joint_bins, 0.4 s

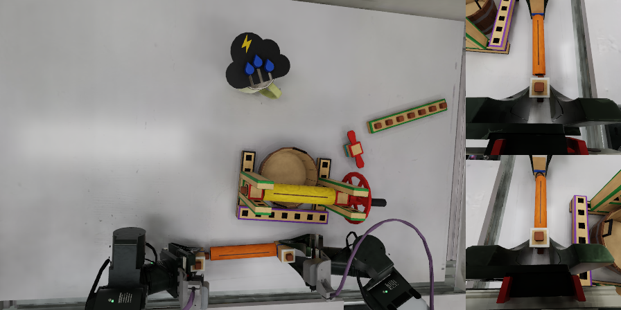R joints 33 91 26 22 -52 -37, 189 -39 29, -6 90 -43, 100 6 -1, 31. L joints -3 82 27 -33 63 86, 177 168 32, 0 -88 -48, -100 0 2, 31. Camera 449 208 702, -5 -17 -98, 4 -99 16

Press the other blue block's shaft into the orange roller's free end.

128 128 128 128 128 128 57 124 135 134 127 128 129 58
